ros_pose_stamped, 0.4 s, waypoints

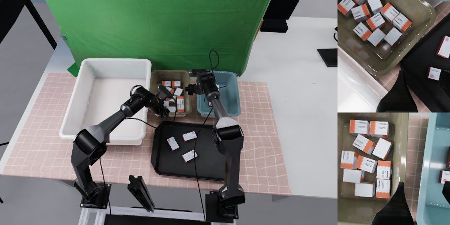R 511 -159 148, 40 7 -92, 13 -99 -2, 59. L 363 12 179, 28 -27 -92, -71 -70 -1, 54. Camera -142 -46 1029, 51 3 -86, 6 -100 1
right_pose: {position: {x: 0.5113, y: -0.1585, z: 0.1481}, orientation: {x: -0.977, y: -0.062, z: -0.204, w: 0.024}}
right_gripper: {position: 0.0591}
left_pose: {position: {x: 0.3625, y: 0.0123, z: 0.1792}, orientation: {x: 0.905, y: -0.378, z: 0.183, w: 0.071}}
left_gripper: {position: 0.0545}

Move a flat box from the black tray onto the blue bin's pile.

right_pose: {position: {x: 0.4010, y: -0.0852, z: 0.1397}, orientation: {x: -0.968, y: -0.148, z: -0.199, w: 0.037}}
right_gripper: {position: 0.0596}
left_pose: {position: {x: 0.3530, y: 0.1290, z: 0.2135}, orientation: {x: 0.940, y: -0.229, z: 0.248, w: 0.059}}
left_gripper: {position: 0.0550}
